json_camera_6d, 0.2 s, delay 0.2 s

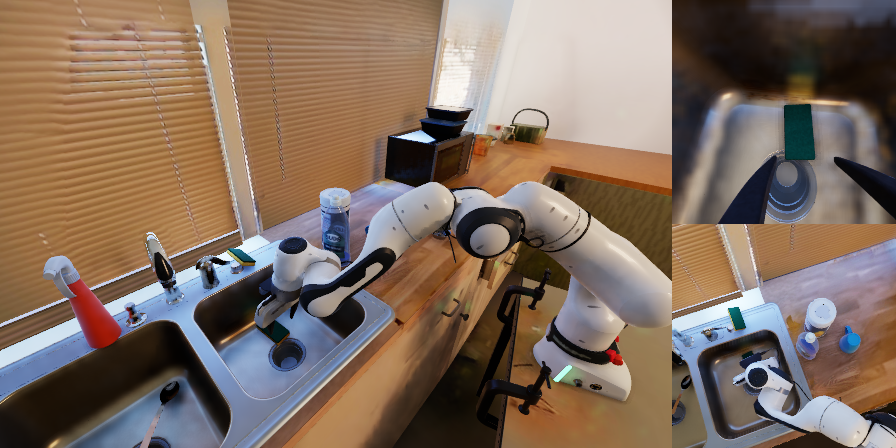R -174 318 907, -21 79 58, 60 -37 71, 78. Camera 855, -1 -87 -49
{"arm": {"position": [-0.174, 0.318, 0.907], "rotation": [-0.773, -0.497, 0.394, 0.600, -0.368, 0.711], "gripper": 0.078}}

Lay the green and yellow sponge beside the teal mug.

{"arm": {"position": [-0.183, 0.326, 0.915], "rotation": [-0.773, -0.517, 0.369, 0.599, -0.401, 0.693], "gripper": 0.077}}
